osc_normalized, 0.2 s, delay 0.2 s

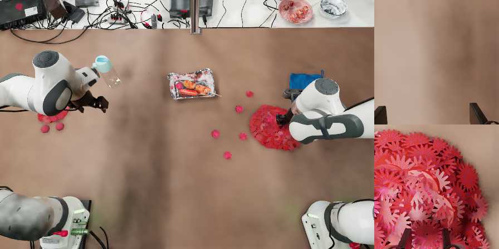R 386 -403 62, 0 0 -100, -9 -100 0, 35. L 400 416 181, 0 0 -100, 1 -100 0, 87. Camera -2 4 1070, 36 3 -93, 2 -100 -2

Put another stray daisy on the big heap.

[0.002, -0.004, 0.013, 0.002, 0.004, -0.004, -0.23, 0.000, 0.000, 0.000, 0.000, 0.000, 0.000, -1.00]
